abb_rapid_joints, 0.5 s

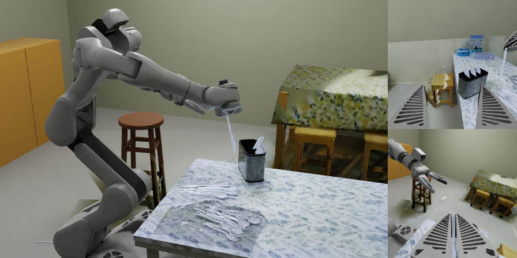R joints 44 -37 -120 -66 73 29 71, 503 38 303, -26 85 -46, 90 38 19, 8. L joints 127 -3 -8 -164 -5 16 -6, 350 250 241, 95 -2 -32, -2 -100 1, 119. Camera 980 -1667 873, -32 88 -34, 94 34 0
T_ROB_R: MoveAbsJ [44.2,-37.4,-119.7,-65.5,72.6,29.1,71.2], vmax, fine, tool0;
T_ROB_R: g_MoveTo 8.1;
T_ROB_L: MoveAbsJ [127.0,-3.1,-7.7,-164.1,-5.1,16.2,-6.5], vmax, fine, tool0;
T_ROB_L: g_MoveTo 118.9;

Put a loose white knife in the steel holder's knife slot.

T_ROB_R: MoveAbsJ [41.7,-34.9,-119.3,-64.0,81.7,22.5,65.8], vmax, fine, tool0;
T_ROB_R: g_MoveTo 4.9;
